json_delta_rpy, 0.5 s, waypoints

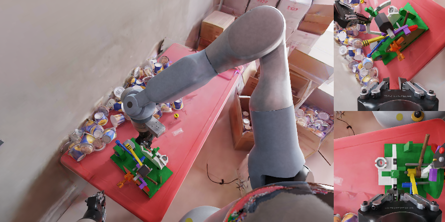R 422 -194 164, 0 0 -100, 13 99 0, 8. L 411 53 238, 46 -45 -77, -54 54 -64, 21. Camera 149 61 906, 34 -50 -80, -82 -57 0

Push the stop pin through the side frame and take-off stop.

{"right": {"position": {"x": 3.0, "y": 13.6, "z": -14.8}, "rotation": {"roll": 0.1, "pitch": 0.0, "yaw": 0.1}, "grip": 0.00}, "left": {"position": {"x": 0.0, "y": 0.3, "z": 0.1}, "grip": 0.21}}
